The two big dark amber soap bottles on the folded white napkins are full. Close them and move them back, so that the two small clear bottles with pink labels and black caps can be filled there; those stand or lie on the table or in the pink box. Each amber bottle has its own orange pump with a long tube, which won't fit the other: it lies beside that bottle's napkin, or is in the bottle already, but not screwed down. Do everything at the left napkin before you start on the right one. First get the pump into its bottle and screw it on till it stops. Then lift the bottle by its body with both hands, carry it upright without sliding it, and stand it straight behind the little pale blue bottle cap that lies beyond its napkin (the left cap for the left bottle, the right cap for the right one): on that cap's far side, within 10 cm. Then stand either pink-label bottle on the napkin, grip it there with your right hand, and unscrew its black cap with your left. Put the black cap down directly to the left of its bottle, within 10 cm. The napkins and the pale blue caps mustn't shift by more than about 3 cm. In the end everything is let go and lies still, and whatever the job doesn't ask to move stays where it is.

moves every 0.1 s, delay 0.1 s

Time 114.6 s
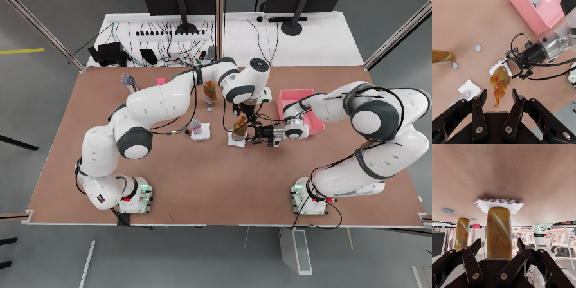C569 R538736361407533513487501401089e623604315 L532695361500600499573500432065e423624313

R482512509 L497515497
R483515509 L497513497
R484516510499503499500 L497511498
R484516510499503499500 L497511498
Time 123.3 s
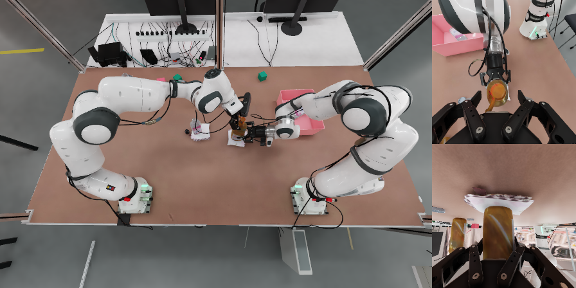C569 R528740364407533514486502401070e620608321 L529704359548587486479496402088e397610319

L483517514501489485500
L491519513502493489500
L500517512503496492500
L506513512503498494500
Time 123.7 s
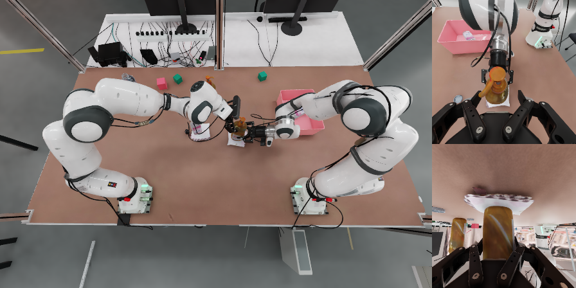C569 R528740364407533514486502401070e620608321 L526711360558581491489497401088e393609320

L510511513502499495500
L512510513502500496500
L511509515502500497500
L510508517502501498500
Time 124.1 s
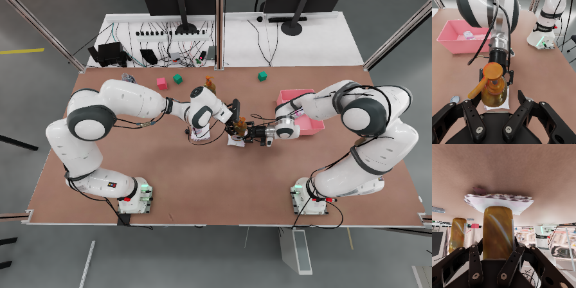C569 R528740364407533514486502401070e620608321 L528714358560580492490497401089e394611322

L509506517502501498500
L510506517502501498500
L510507516502501498500
L510507516502501498500
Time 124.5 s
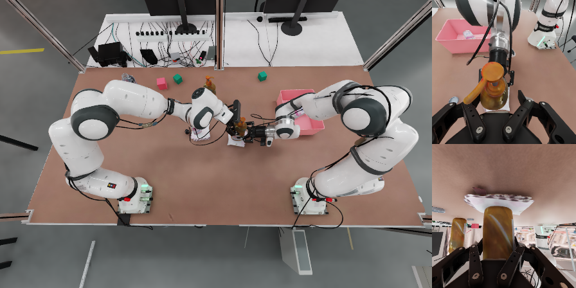C569 R528740364407533514486502401070e620608321 L529716359560580492490497401089e396612322

L509507515503501498500
L509506515503501498500
L508505514503501498500
L507504514502501498500
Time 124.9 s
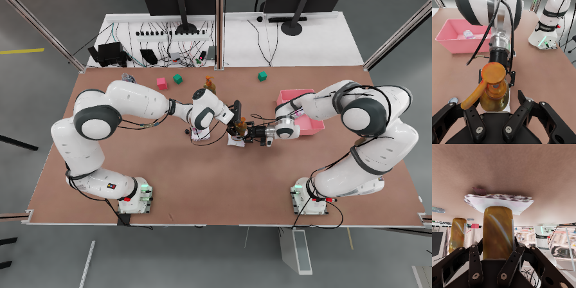C569 R528740364407533514486502401070e620608321 L530717359560579492491497400089e397612323

L506503514502502498500
L506503514502502498500
L506503514502502499460
L505502513502502499460
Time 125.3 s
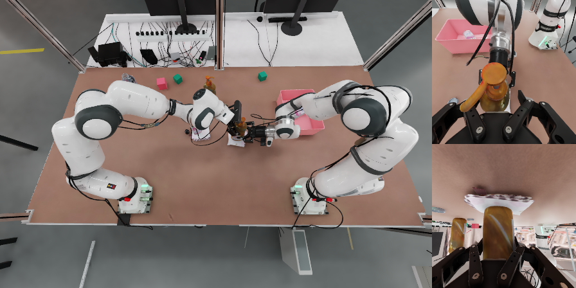C569 R528740364407533514486502401070e620608321 L531717359561579492490497401088e397613324

L503501512502501499460
L501502505501501500460
L500502501501501500460
L500502501501501500460
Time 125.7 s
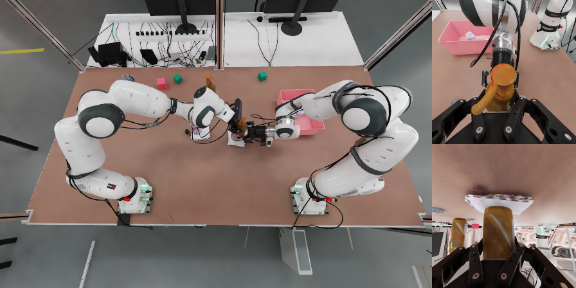C569 R528740364407533514486502401070e620608321 L532717362561579492490498401068e398614325

L500502501501501500460
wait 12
R500496501 L500497501
R500491501 L500492502
R500483504 L500484505
R500475508 L500476509501500500490
R500474520499497499490 L500474521501497500490
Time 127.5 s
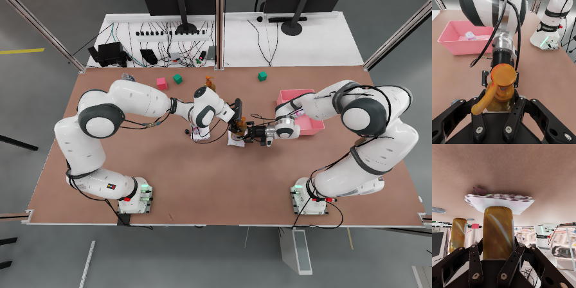C569 R528740365407533514485501401070e620608321 L532717363561579492490498401068e398614325

R500473530499494499490 L500473532502494499490
R501474539499492500490 L500475541502492499490
R501478543498491501490 L500478545501491499490
R500483543498490502490 L500484546501490500490
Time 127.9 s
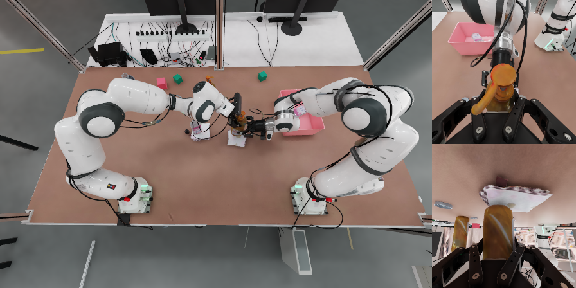C569 R528736375407535510491503400070e620609322 L531713373562578496495499400068e398615326

R500488544497490502490 L500489547500490500490
R499492545497490502490 L500493549500490500490
R499492546497489502490 L500493550499489500490
R499491547496489503490 L500492551499489501490
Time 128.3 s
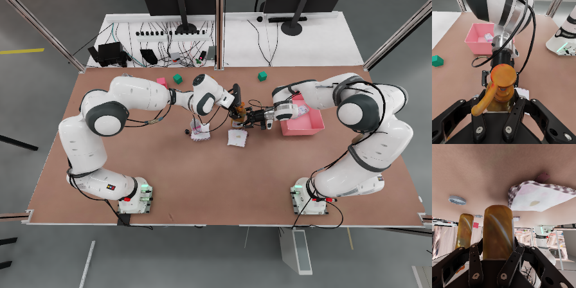C569 R528736388407536502500503400070e621614328 L531712387562578502504500400068e400618328

R499489547496489503490 L500490551499489501490
R499488546496489503490 L500489550500489500490
R499487545497489502490 L500488548500489500490
R499487542496490502490 L500488546500490500490
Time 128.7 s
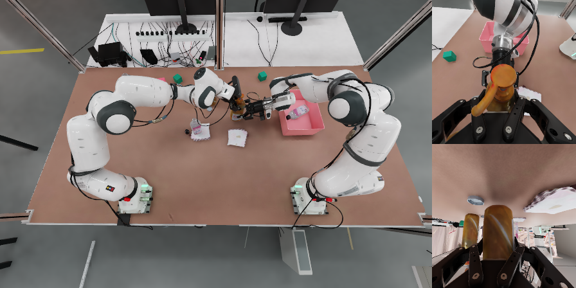C569 R528736403407535493509504400070e621622336 L531713401561579508513500401068e402623331

R499487540496490502490 L500488544499490500490
R500486538496490501490 L500487542499490500490
R501486537496490501490 L501487541499490499490
R501486536496491501490 L501486539499491499490
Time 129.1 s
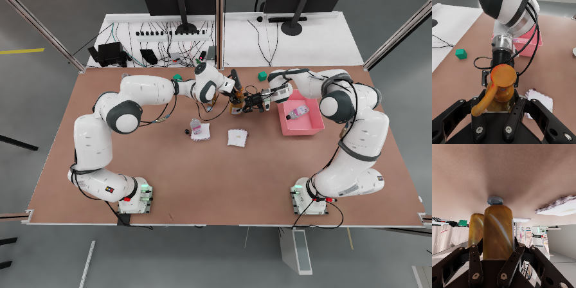C569 R527737414407535486517504401070e621631342 L531714413560579513521500402068e405628334

R501485534496491501490 L501486538499491499490
R502485532496491500490 L502486536499491499490
R502485530496491500490 L502486534499491499490
R503485529496491500490 L502486532500491499490
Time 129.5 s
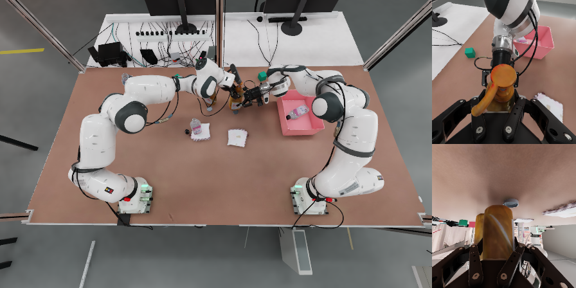C569 R527737424408534480523504403070e620640347 L530714423559579516527500404068e408633336

R503486527496492500490 L502486530500492499490
R503486525496492500490 L502487529499492499490
R503487524496493499490 L502487527499493499490
R503491519496494499490 L503491522499494499490
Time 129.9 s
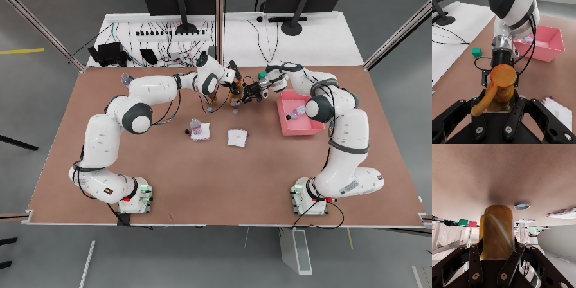C569 R526738432409533475528504404070e619650351 L530715431558579520532500405068e410638338

R503494515496495499490 L503495517499495499490
R504498509496496499490 L503499511499496499490
R504499505496496498490 L503500507499496498490
R504495502496496498490 L503495504499497498490
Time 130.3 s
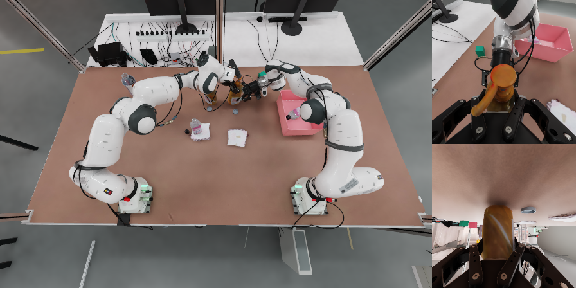C569 R526742435409533473530504405070e618658353 L530719435557580520534500406068e412643339

R505492501497497498490 L504492504500497498490
R505494501497497497490 L503495502500497498490
R505496500497497497490 L503497502
R505499500497497497490 L503500502
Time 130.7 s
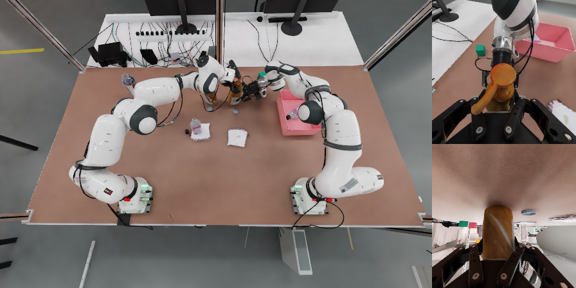C569 R526742435409531472530503405070e618661353 L530719435557579521534500406068e412644339

R505502500498498497490 L503502501
R504503500498498497490 L502504501
R504504500498498496490 L502505501
R504504500498498496490 L502505501
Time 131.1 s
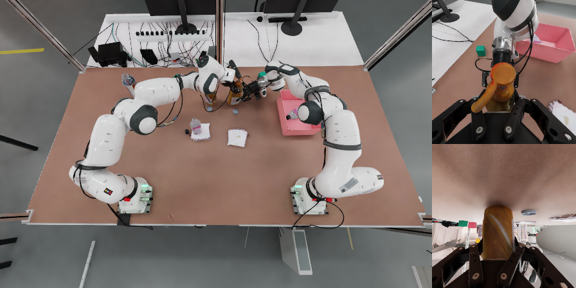C569 R526742435409531472531503405070e618662354 L531719435558579521535500406068e412644339

R504504500498498496490 L502505501
R504504500498498496490 L502505501
R504504500498498496490 L502505501
R504504500498498496519 L502505501500498499521
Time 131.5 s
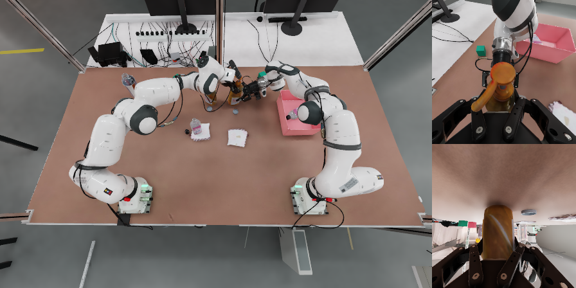C569 R526742435409531471531503405070e618663354 L531719435558579521535500406068e412644339

R504504500498498496519 L501505500499498499521
R504504500498498496519 L501505500499499500521
R504504500498499496513 L501504501500498499516
R504501500499499496500 L501496503
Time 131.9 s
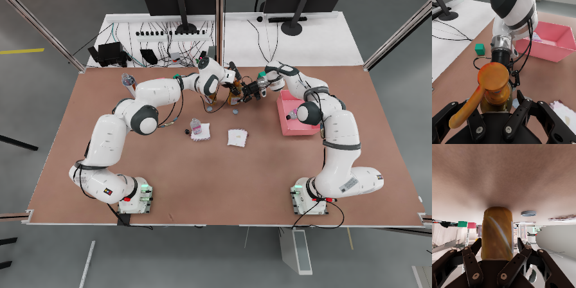C569 R526744435410531471531502405089e618664354 L531723435557579521535500406089e412645340

R504497500499499497500 L500489504
R504496500 L499487502
R503496499 L498489500
R502497497 L498493498
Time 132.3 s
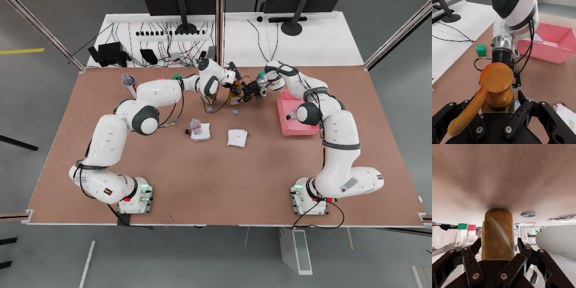C569 R527744436411533470532501405089e617665354 L532721437558578523536500407088e413646340

R501498496 L498497496
R501498496 L497499495
R501498497 L497501495
R501498498 L497501496
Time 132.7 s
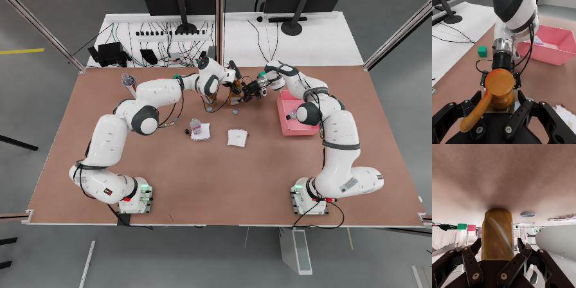C569 R527744436411533470532500405089e617665354 L532720436558578523537500407088e413646340

R501498498 L497501496
R501498498 L497501498
R501499498 L497501499
L497500500
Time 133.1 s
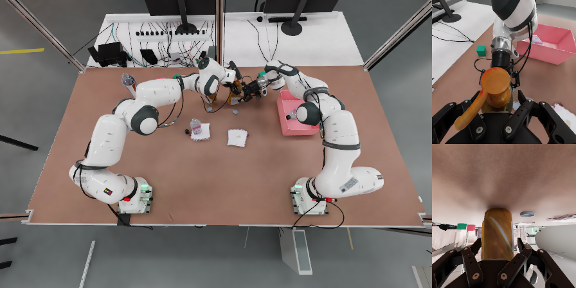C569 R527743436411533470532500405089e617664354 L532720435558578522536500407088e412645339

L498500501
hold
hold
hold
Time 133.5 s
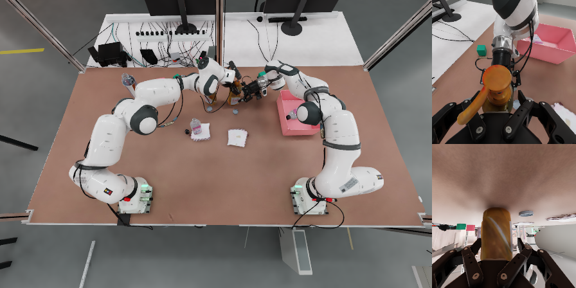C569 R527743435411534469533500405089e618663354 L531720435558579522537499407088e412644339

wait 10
R506497504 L496494499
R513494506 L491488497
R525489509 L483476492499500501500
R535485510500499499500 L475467488
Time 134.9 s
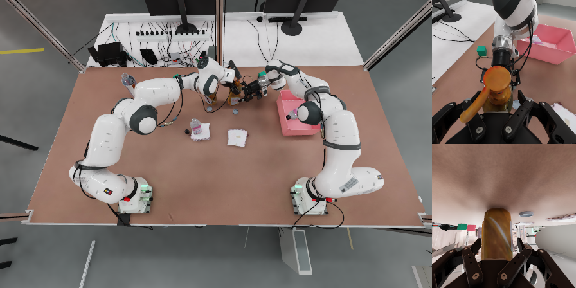C569 R530743437411534471531500405089e619663354 L530718435558578522537499407088e411642339

R533486506 L475469487
R534485499501498496500 L473469478498498505500
R533485493502497493500 L473471471496496508500
R529486487502496491500 L476474469496495509500
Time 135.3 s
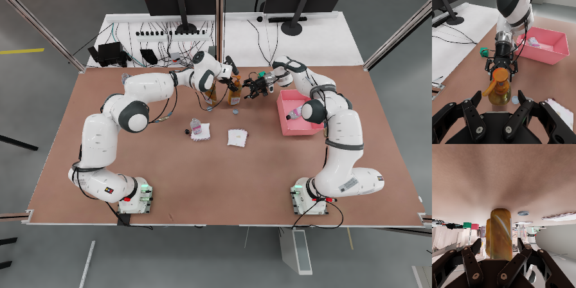C569 R541739440411536472530501405089e623658354 L524708432556580522537499407088e406632336

R530484480503496488500 L475474467495494511500
R531483475504496486500 L474475465495492513500
R533484472505496484500 L474475463494491514500
R535485471505497482500 L473477461494489514500
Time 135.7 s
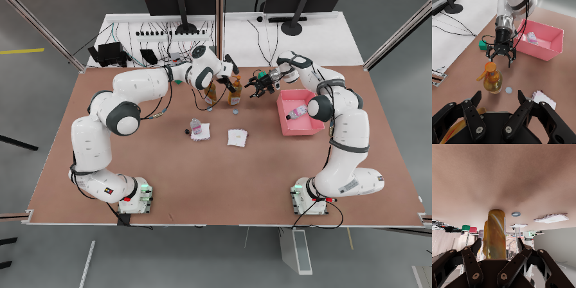C569 R551733436418549471534501406089e624644349 L518700420543588519544498410088e404621327

R535486470506497481500 L473479459494489514500
R535488470506497481500 L472482460494489514500
R535489470507497482500 L471486459494489512500
R536491471507497482500 L471489460495488511500
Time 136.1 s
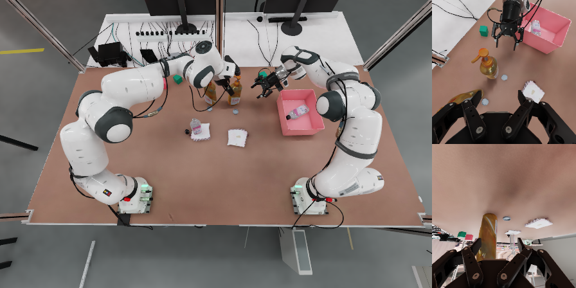C569 R561729430427562473536501407089e624631343 L511695409530594517553498415088e403613320

R537492472507497482500 L471492459495488510500
R526494478505498487500 L478494470497491508500
R526494480505498487500 L479494469496492507466
R529496481505498486500 L478495467496491506466
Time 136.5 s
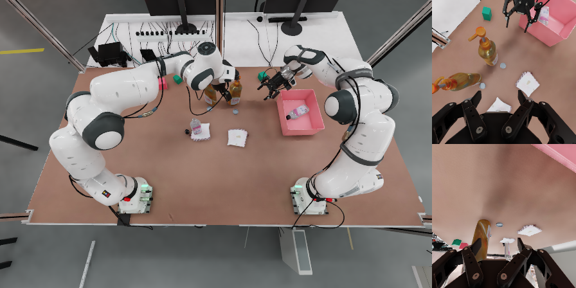C569 R570726424437574475537501407089e623620335 L504694398519597514561499421088e401608313

R534496480506497484500 L475495463495490507467
R526496484505498487500 L480495470497492505482
R527495484505498487500 L480493468497492505500
R530497484505498486500 L479491465497491504500
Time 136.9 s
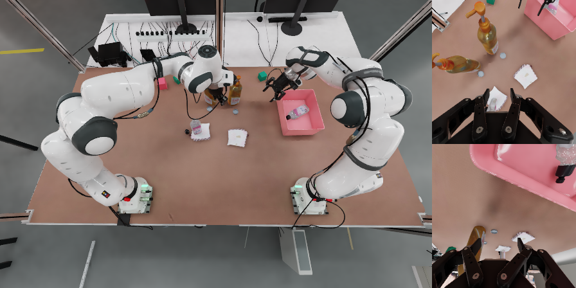C569 R580726420448582478540501408089e623613328 L498694389512599510568499427055e398604308

R535498483506499484500 L477491460496490505500
R527498486505500487500 L483491467497492503500
R527498486505500487500 L483491465496492503500
R530500486505500486500 L482491462496491502500
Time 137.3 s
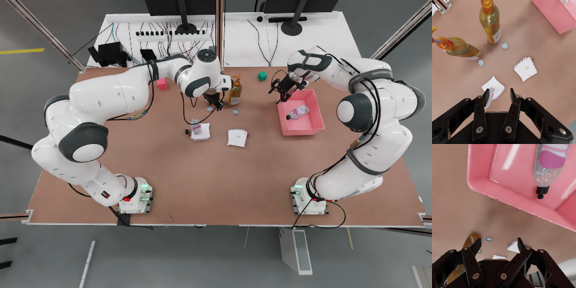C569 R589726416459589482542501409089e623608322 L491693379505600508575501434055e395601302

R535502487506500484500 L481491457494490503500
R527501489505500488500 L487491464495492501500
R529502489505500487500 L491491467495494500500
R534503489506500485500 L494491470495494499500
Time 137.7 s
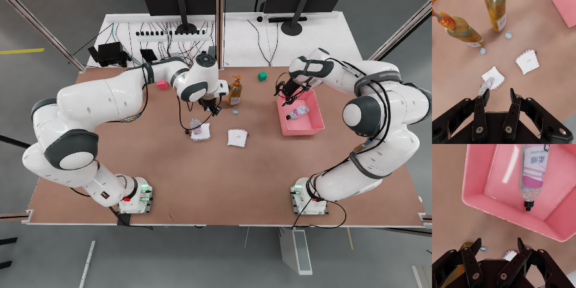C569 R600728412471595487544501410089e623604316 L485692370499600505580504440055e392598297

R537505489507500484500 L495492471495494498500
R539507488508500483500 L499493478496496497500
R539508488508500483500 L503494484497498497500
R538508489508500484500 L505494489497499497500
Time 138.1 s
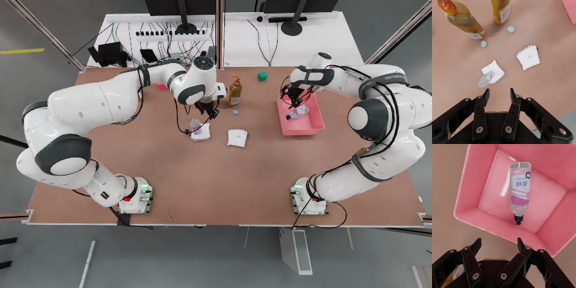C569 R613732409488599493546500411089e624602312 L482691365497600503583504444055e390597294

R536509490508500485500 L508494491497499496500
R532508493508500486500 L509494492497500496500
R527507495507500488500 L509494492497500496500
R521505497506500490500 L507494495498500497500
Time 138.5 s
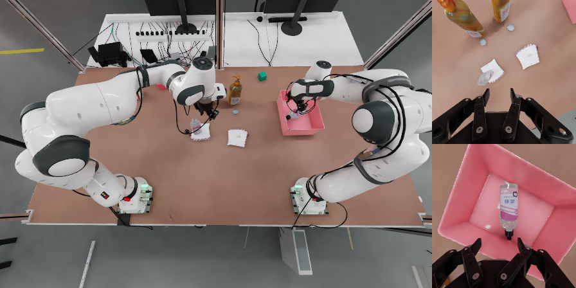C569 R624736406502600500547499412089e625600309 L482691363498600501583502445055e389596294

R517502499505500492500 L505495497
R510498501504501495500 L503497500
R507497502504501495500 L501498502
R506496503504501495500 L501500502
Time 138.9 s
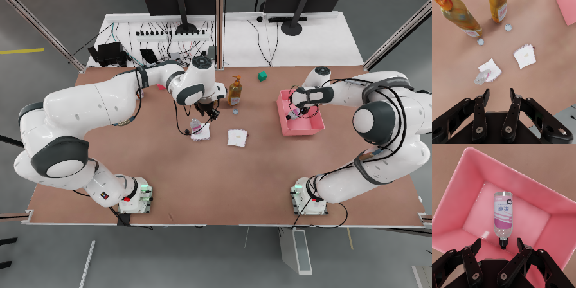C569 R629739404508600503548499412089e625600308 L483690362500600500584500445055e389596293

R506497503504501495500 L501500502
R506497503504501496500
R507497503503501496500
R507497503503501496500
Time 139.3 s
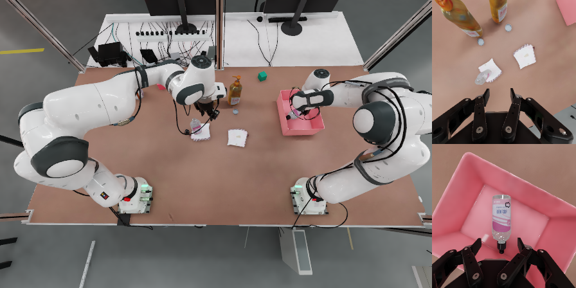C569 R632740403512599506548499413089e625600308 L483690362500600500583500445055e389596293

R506497503503501496500
R503496504503501497500
R500495505503501498500
R498494506
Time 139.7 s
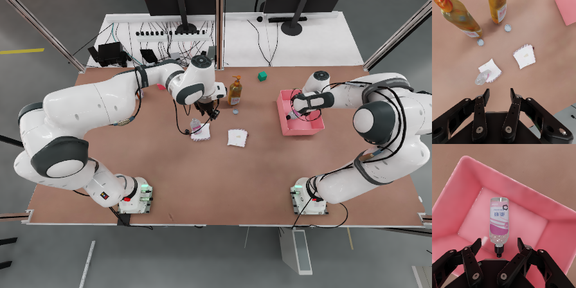C569 R634741403514599507549499413089e625600308 L483689362500600500583500444055e389596293

R498493506
R498493506
R499493506
R499494505
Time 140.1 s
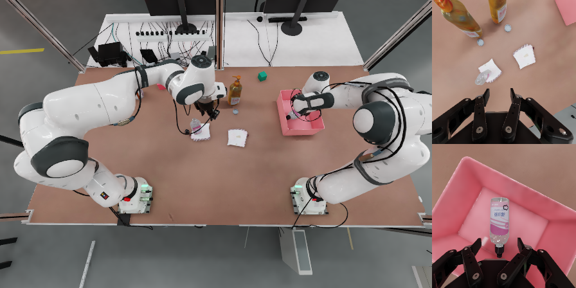C569 R633740403515599508548500413089e625600308 L483689362500600500583500444055e389596293

R499495504
R500497503
R500499502
hold
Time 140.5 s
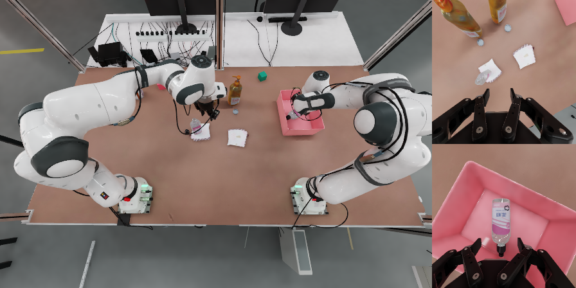C569 R633739404515598509548501412089e625599307 L483689362500600500583500444055e389596293

hold
hold
hold
hold
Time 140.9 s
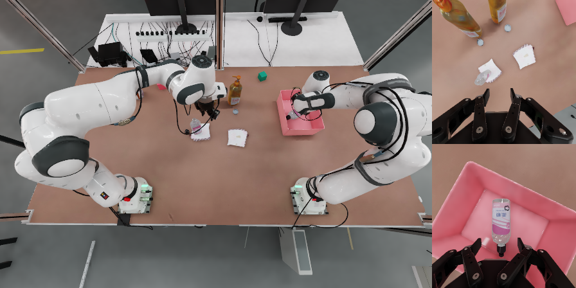C569 R633739404515598509548501412089e625600308 L484690363500600500583500444055e389596293

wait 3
R501507501
R502512501
R504524502
R505535504
R504532505
R505534506
R503532507
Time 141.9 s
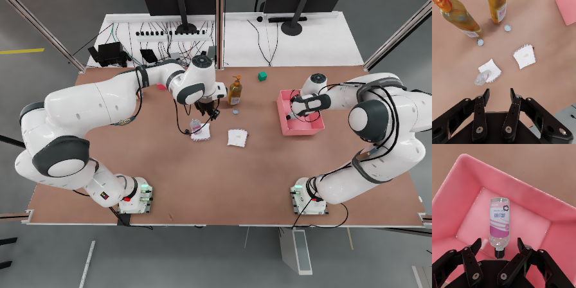C569 R635746404517598508548499412089e623602312 L484690363500600500583500444055e389596293

R502529508
R501522508
R501520507
R501518507
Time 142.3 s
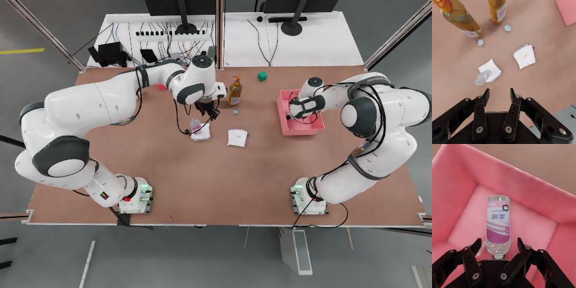C569 R635752404518598508547499412089e621605317 L484690363500600500583500444055e389596293

R501517506
R501517505
R501514505
R501514505
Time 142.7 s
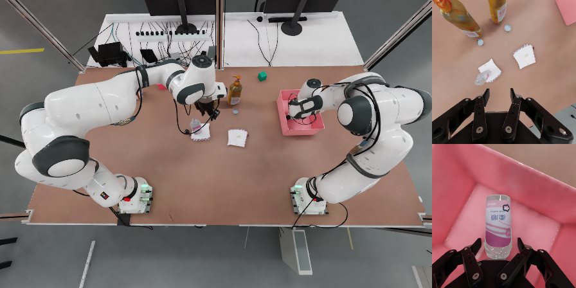C569 R636755405517598508547499412089e621606319 L484690363500600500583500444055e389596293

R500515505
R500513505
R500512505
R500511505
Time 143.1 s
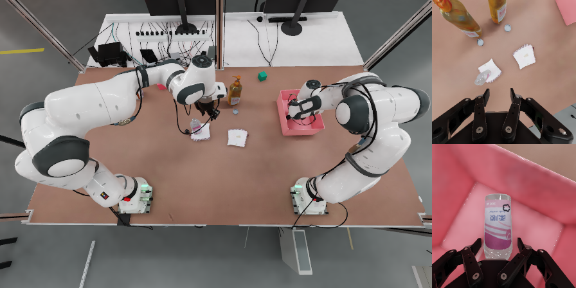C569 R636757405517598508547499412089e620607320 L484690363500600500583500444055e389596293

R500509504
R500508504
R500508504
R499507504
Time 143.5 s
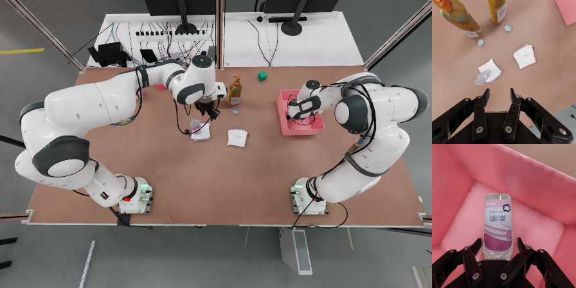C569 R636757405517598508547499412089e620608321 L484690363500600500583500444055e389596293

R500507503500499502460
R501505502500500501460
R500503501500500501460
R500500501500500500460
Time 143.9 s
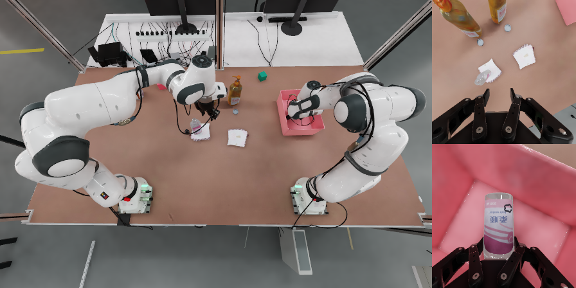C569 R636759406515598508547500412066e621609322 L484690363500600500583500444055e389596293

R499500499500500500460
R499500499500500500460
R499500499500500500460
hold
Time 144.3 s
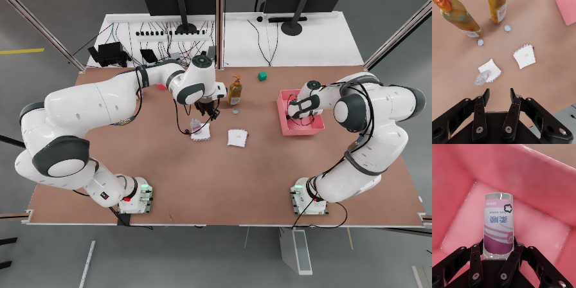C569 R636759406515598508548500412066e621609322 L484690363500600500583500444055e389596293

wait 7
R499490499
R499480499
R500466499
R500451498
R502445497
R500439492498500501490
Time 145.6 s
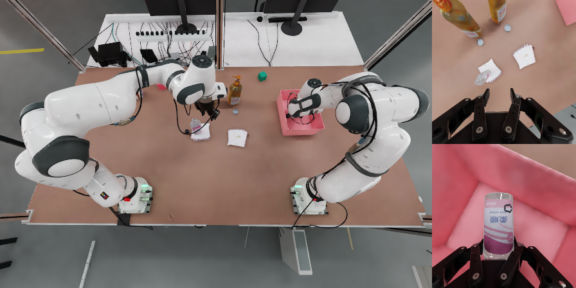C569 R635752408515599509548501412066e622606318 L484690363500600500583500444055e389596293

R499438488498500502490
R500445486497500502490
R496448481496499505490
R492451475495499507490
